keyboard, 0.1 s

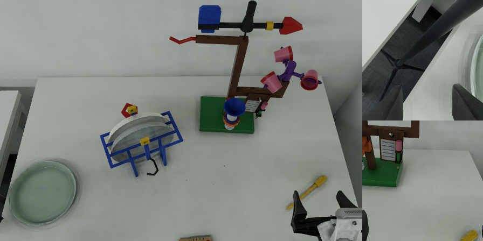R 299 699 204, 1 34 94, 100 -2 -1, 88. L -499 862 180, -11 84 53, 78 -26 57, 36. Camera 912, 0 87 50, 100 0 0

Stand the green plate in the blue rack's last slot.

-
